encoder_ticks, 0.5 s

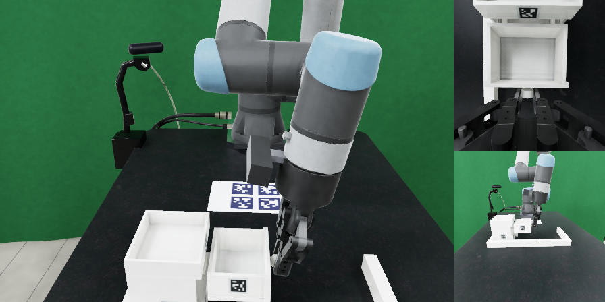R joints -189 -67 109 -134 -100 82, 570 5 86, 1 -17 -98, -100 2 -1, 18. Camera 988 -61 444, -91 -2 -42, -3 100 0
-99,1282,3294,524,912,2986,18

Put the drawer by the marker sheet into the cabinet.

-112,1284,3299,518,912,2973,0
